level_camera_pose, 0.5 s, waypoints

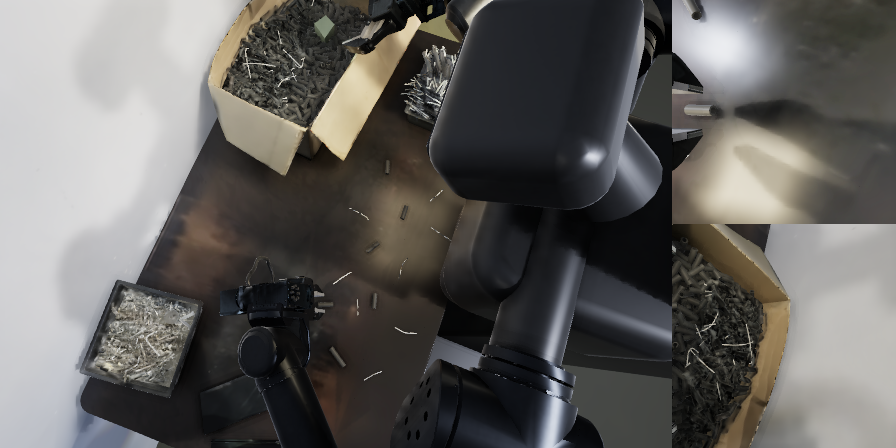R 14 686 565, -80 59 10, 10 -2 99, 107. L -41 908 66, 34 94 1, -4 0 100, 27. Camera 953, 0 97 25, 100 0 0
R503672391420559510510498599107 L490727266534594501496500600027

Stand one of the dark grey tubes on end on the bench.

L490730266534594501497500600027
